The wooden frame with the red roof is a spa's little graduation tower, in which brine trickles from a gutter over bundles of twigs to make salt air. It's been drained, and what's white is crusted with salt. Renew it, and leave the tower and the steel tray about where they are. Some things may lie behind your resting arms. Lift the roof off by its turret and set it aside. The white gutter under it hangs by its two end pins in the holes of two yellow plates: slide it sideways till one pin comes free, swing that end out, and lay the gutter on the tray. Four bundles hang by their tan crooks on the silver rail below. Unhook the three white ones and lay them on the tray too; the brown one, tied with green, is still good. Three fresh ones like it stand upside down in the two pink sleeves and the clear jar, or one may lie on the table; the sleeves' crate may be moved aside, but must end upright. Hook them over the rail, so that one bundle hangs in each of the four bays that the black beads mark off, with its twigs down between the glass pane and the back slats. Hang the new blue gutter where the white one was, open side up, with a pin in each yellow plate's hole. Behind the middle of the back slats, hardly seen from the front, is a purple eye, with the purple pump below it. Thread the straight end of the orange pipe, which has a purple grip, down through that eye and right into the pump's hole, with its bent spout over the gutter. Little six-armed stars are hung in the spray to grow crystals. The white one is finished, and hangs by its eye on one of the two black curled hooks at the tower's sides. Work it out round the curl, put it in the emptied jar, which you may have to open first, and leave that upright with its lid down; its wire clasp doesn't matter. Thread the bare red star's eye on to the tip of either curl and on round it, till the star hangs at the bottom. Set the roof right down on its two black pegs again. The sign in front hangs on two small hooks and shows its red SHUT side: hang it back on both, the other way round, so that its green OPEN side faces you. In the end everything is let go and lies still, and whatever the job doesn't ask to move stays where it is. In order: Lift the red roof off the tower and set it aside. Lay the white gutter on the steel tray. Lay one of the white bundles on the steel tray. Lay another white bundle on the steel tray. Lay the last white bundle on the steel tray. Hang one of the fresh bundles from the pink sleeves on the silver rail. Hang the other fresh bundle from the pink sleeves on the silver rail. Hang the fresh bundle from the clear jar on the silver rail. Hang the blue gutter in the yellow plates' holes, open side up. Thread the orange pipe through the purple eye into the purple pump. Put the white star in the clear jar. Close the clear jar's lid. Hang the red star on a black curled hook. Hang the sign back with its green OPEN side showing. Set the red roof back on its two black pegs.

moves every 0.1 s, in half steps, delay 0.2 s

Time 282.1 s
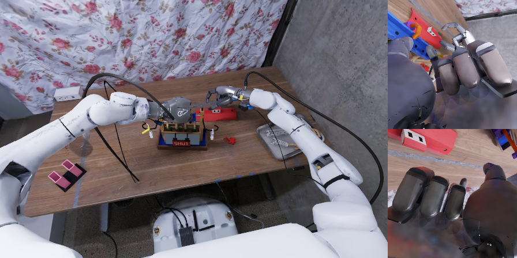C556 R521677407435575486513493401041e609639301 L486655378493558581597484519025e394600279

R538514426502508519508e542524409 L490488488506492481500
R531514421502508521500 L488496489505490478500
R526514420502508519505 L488498487503490478500
R518516418500508518505 L490496488505490478500
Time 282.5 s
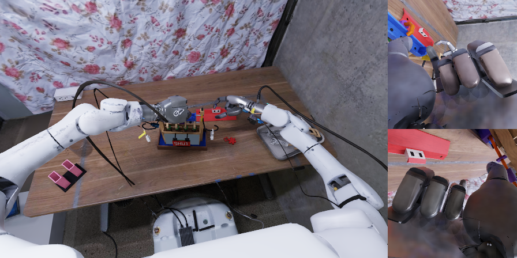C556 R528677394424564492508497400048e617642285 L484650375495555584593471524026e390601271

R512514417500508520500 L488496489505490478500
R510514416502508521500 L490498488505492478500
R508512416502508521500 L488498489505490478500
R504512415500508520500 L488498487505490478500
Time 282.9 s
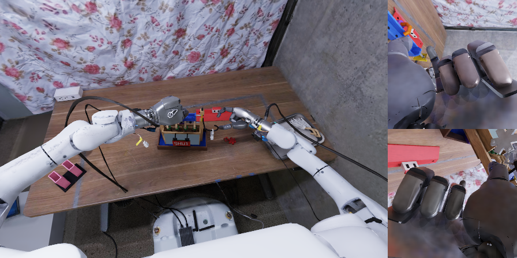C556 R531678380415553499502501400052e622644269 L482648374498551586585456528026e387603262

R503512447497504512500 L487496485504488472500
R501510476e495510476 L485494483505486468500
R503500497e494508490 L484496478507486469500
L487498475507486467500e499530457
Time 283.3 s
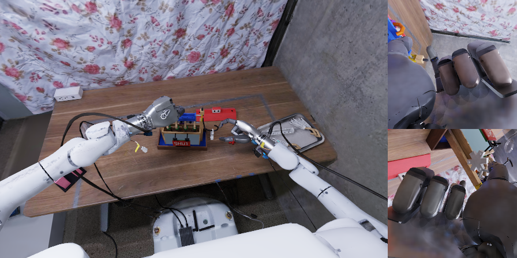C556 R531679369411545501499501400052e623646259 L479644373500547588573439532026e386606255

L487498473505484466500e503532460
L486498472505484466500
L489496467505486466500
L489498465505486468500
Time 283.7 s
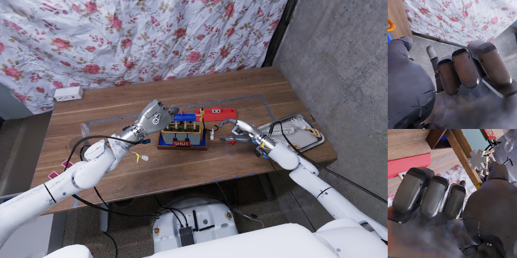C556 R532679370411545502499501400052e622646258 L476640368500541591552422534026e386611247

L491498457505486468500
L492498453505486466500
L496498442505486466500
L501500439505486468500
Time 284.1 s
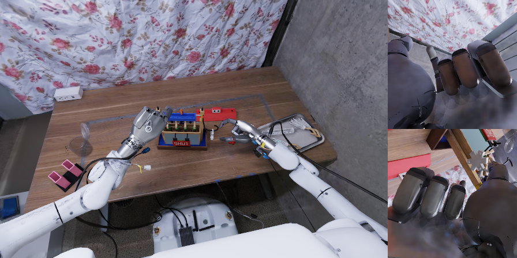C556 R532679369411545501499501400052e623646258 L473636361499535594529410533026e387616242

L505504456502492480500
L506508462501496486500
L504500462503496488500
L506502462501496488500
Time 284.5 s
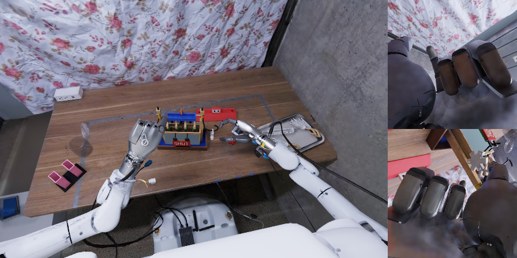C556 R532679369411545501499501400052e623646258 L472635353498531595513406531026e388622239

L504502470500496490500e507520477
L504502474500498492500e507518479
L500502480499498494500
L502502482501498494500
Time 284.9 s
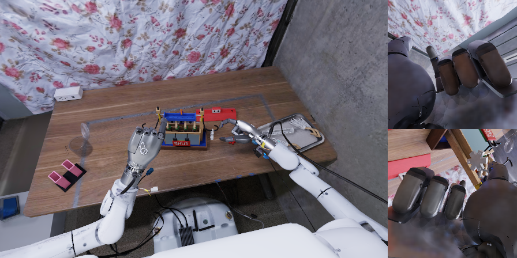C556 R532679369411545501499501400052e623646258 L473635347497530595506405530026e389625236

L501500484
L501502484499498496500
L501500484499498494500
L503504488
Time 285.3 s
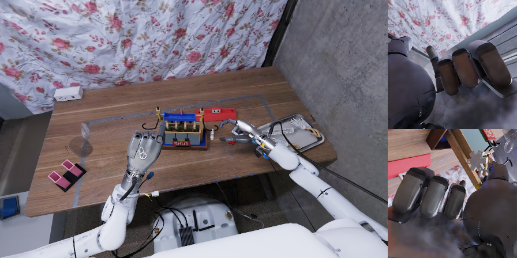C556 R532679369411545501499501400052e623646258 L473634344497529596503404529026e390626234

L503504495
hold
hold
hold
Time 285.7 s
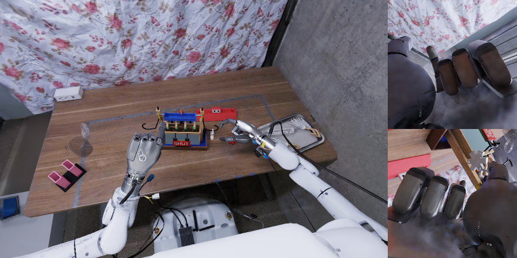C556 R532679369411545501499501400052e622647258 L473634342497530595501405530026e390626233

R482508500
R467514501
R465514501
R479506504
R483506504
R483506504
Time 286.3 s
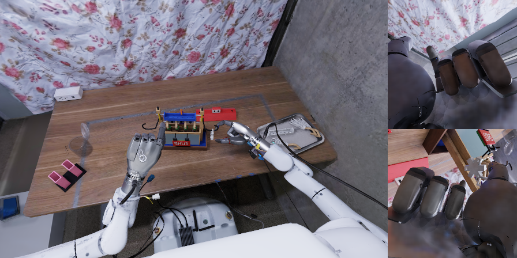C556 R526682369411545501499500400052e620649259 L473635342497530595500405530026e390627233

R483508502498500498500
R487508503
R485504503
R485506503
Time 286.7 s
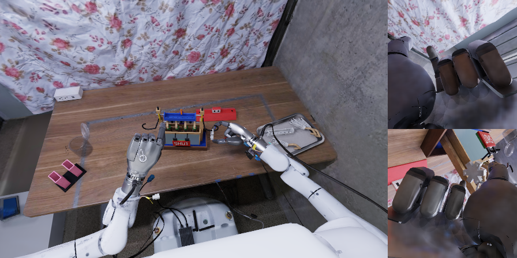C556 R524683369411546501499500400052e619650259 L473634342497530595500405530026e390627233

R485506503
R491502504
R497502503
R501500504
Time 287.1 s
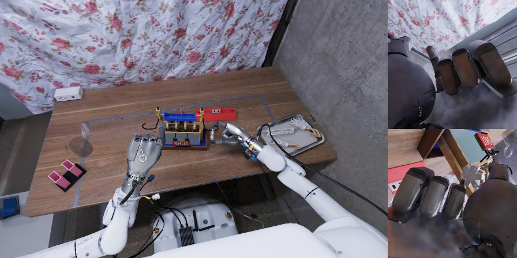C556 R521684369411546500500500400052e618651260 L473634342497530595500405530026e390627233

R501500504
R499500504
R499500504
hold
R501502504
R501502504
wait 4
R500500500500500500460
R500500500500500500460
R500500500500500500470
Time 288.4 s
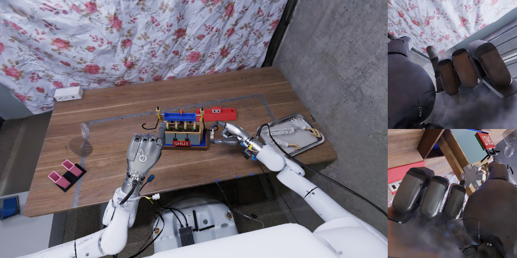C556 R521684369411546501499500400033e617651260 L473634342497530595500405530026e390627233

R502500500500502500471
R502500500500502500471
hold
hold
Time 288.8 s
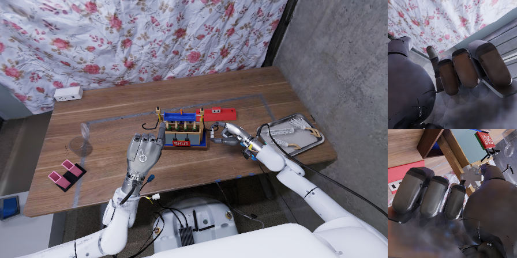C556 R521684369411546501499500400032e617651260 L473634342497530595500405530026e390627233

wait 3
R500500500498504500490
R498500498498508500490
R500496498502504498490
R502492498507500497490
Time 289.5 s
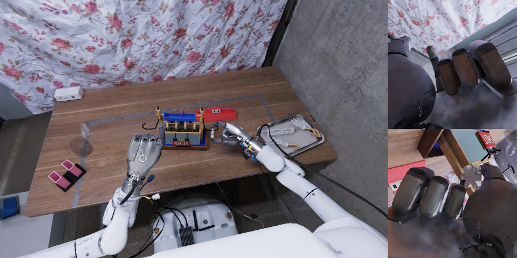C556 R521684369411546504496500400032e618651259 L473634342497530595500405530026e390627233

R503492503513500495490
R503494503518498494490
R503496503520498494490
R505500505520498492490
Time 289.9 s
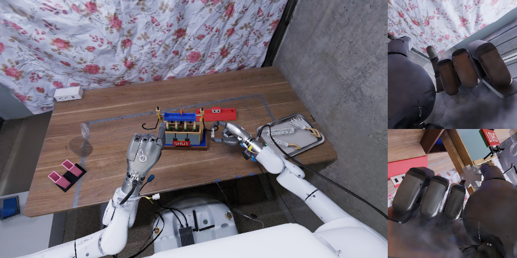C556 R522683370413549508496508400032e618651258 L473634342497530595500405530026e390627233

R501498504518498492490
R501498506518498492490
R503498507520496492490
R503498507520496494490
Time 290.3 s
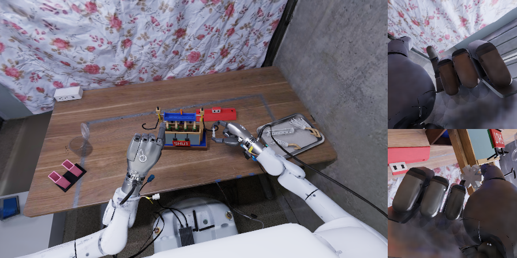C556 R523683371416553515497523403032e618651259 L473634342497530595500405530026e390627233

R505496507518496492490
R503496505517496489490
R505492505515496487490
R505490503514494485490
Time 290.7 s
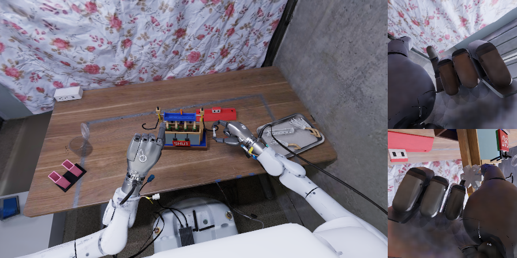C556 R524683372420556520501536407032e618650261 L473634342497530595500405530026e390627233

R505488505514494483490
R505488505514494485490
R505488505516494485490
R505488505516494485490
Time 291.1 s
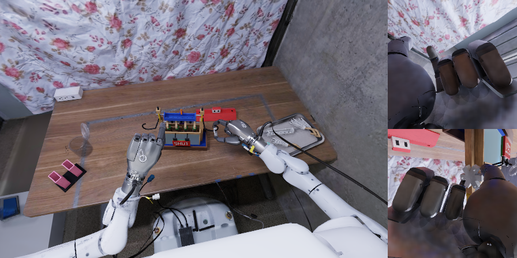C556 R525683373426563523509543410032e620648263 L473634342497530595500405530026e390627233

R505488505514494485490
R505488505514494485490
R505488505516494485490e505492503
R505488505516494485490e505494503
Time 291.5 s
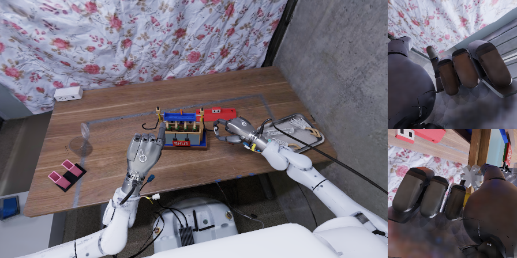C556 R527682373432569527518551416032e622645264 L473634342497530595500405530026e390627233

R505488505514494485490
R505488503514494485490
R503488503514492485490
R501488504512490484490
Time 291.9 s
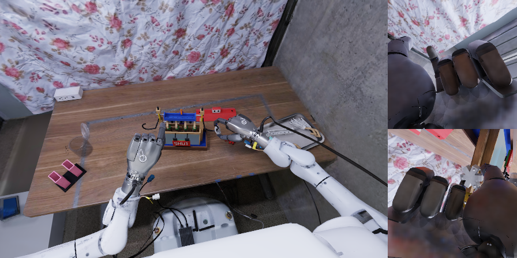C556 R528680374439573532527556422032e624643266 L473634342497530595500405530026e390627233

R501488504512490484490
R501486504512490484490
R500486502512488484490
R499486504512488484490
